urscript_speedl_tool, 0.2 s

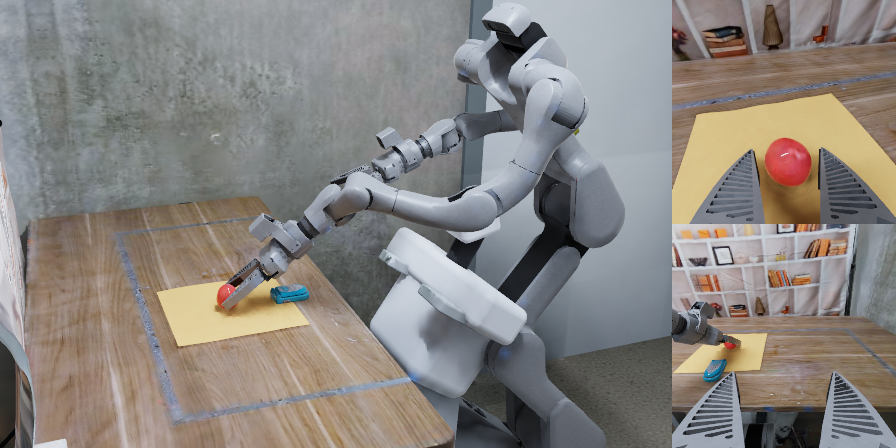R 16 659 2080, -87 37 -31, -33 1 94, 119. L -256 809 1724, -76 64 -11, -14 0 99, 81. Camera 845, 0 34 94, 100 0 0

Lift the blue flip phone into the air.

speedl(in_tool([0.000, 0.000, 0.000, 0.00, 0.00, 0.00]), a=5) # right
rq_move(3) # right
speedl(in_tool([-0.012, 0.012, -0.220, 0.04, 0.01, -0.01]), a=5) # left
rq_move(81) # left
